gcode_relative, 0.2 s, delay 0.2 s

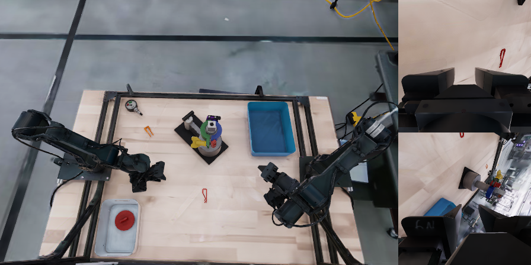R -45 -204 186, 62 53 -57, 17 63 76, 31. L -53 180 49, -12 -66 -75, 4 -75 66, 27. Camera -297 23 1031, 42 1 -91, 3 -100 1

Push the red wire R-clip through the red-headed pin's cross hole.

T1 G91 G1 X0.0 Y0.0 Z0.0 A0.0 B0.0 C0.0 S31.6
T2 G91 G1 X0.4 Y3.1 Z0.4 A-0.5 B0.4 C0.0 S26.8
